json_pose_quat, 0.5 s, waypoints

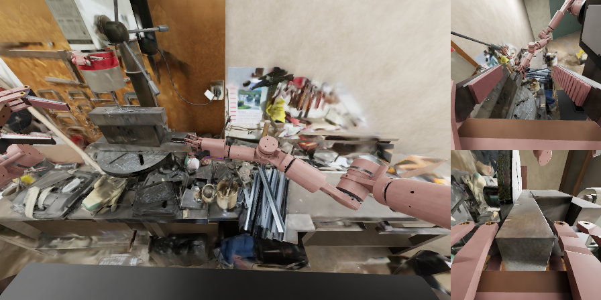R 507 193 389, 15 99 0, -1 0 100, 32. L 330 345 587, 29 -90 -32, -91 -16 -37, 79. Base. Head 0 41. Camera 60 -3 758, 75 1 -66, 3 -100 1
{"right": {"position": [0.507, 0.193, 0.389], "rotation": [0.057, 0.052, 0.704, 0.706], "gripper": 0.032}, "left": {"position": [0.330, 0.345, 0.587], "rotation": [0.241, 0.550, -0.599, 0.529], "gripper": 0.079}, "base": [0.000, 0.000, 0.000], "head": [0.000, 0.715]}

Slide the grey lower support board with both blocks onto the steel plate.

{"right": {"position": [0.459, 0.136, 0.390], "rotation": [0.054, 0.052, 0.699, 0.711], "gripper": 0.000}, "left": {"gripper": 0.081}, "head": [0.000, 0.713]}
